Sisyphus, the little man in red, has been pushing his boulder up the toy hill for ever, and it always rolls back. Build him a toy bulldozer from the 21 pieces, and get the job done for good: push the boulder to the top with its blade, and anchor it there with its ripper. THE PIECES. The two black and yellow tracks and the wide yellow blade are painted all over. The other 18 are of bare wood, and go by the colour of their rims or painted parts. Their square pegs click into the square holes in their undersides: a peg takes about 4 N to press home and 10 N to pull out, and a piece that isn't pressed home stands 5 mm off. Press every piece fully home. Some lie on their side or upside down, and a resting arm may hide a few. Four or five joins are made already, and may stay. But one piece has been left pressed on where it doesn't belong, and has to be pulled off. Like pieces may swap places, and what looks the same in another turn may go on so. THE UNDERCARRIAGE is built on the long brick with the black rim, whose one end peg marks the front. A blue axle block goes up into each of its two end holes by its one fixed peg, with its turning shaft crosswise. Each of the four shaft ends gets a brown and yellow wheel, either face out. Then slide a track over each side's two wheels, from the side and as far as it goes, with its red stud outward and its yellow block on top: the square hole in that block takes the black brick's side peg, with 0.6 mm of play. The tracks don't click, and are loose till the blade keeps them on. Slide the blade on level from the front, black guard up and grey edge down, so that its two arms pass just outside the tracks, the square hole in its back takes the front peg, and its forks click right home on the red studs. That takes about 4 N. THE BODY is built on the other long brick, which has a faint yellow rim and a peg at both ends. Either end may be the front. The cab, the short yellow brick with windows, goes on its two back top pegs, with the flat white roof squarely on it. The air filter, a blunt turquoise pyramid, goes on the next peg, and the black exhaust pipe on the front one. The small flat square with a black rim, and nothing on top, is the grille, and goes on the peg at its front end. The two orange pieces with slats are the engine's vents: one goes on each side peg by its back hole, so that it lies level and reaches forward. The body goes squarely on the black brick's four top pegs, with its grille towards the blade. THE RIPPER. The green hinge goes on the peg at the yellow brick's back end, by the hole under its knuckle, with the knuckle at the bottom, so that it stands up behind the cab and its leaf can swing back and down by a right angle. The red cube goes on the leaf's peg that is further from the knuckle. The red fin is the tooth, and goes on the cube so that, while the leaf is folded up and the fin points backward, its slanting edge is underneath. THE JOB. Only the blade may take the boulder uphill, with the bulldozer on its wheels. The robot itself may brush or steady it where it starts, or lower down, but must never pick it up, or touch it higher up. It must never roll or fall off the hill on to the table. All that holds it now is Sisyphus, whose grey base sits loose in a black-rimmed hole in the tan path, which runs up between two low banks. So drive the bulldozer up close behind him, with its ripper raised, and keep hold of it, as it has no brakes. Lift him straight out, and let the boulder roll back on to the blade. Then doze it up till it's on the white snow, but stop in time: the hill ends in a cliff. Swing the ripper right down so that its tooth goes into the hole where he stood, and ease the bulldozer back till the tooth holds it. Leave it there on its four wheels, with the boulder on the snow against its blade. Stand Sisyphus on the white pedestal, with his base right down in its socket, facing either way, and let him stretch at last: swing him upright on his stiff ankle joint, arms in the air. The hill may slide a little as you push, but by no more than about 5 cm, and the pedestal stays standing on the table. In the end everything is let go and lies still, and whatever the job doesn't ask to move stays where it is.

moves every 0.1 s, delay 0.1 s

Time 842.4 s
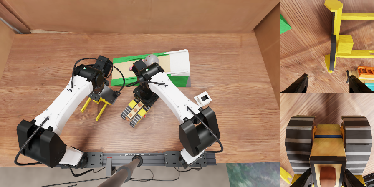C571 R499686304482597482575501433031 L446683319479597513454502411045

L496507496498501502500
L496505497
L497505497
L497505497
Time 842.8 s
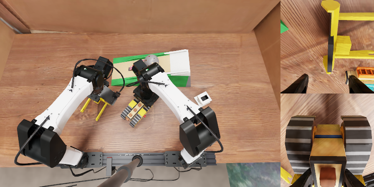C571 R499686304482597482574501433031 L446684318479597513453501412045

L497505497
L497505497
L497505497
L497505497
L497505497
L498503498
L499502499
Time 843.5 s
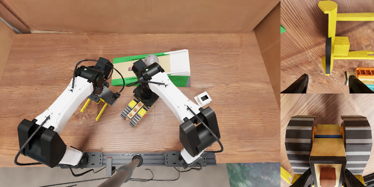C571 R499686304482597482574501433031 L446685317478597512453500412045

hold
hold
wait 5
L499503501
L498506502
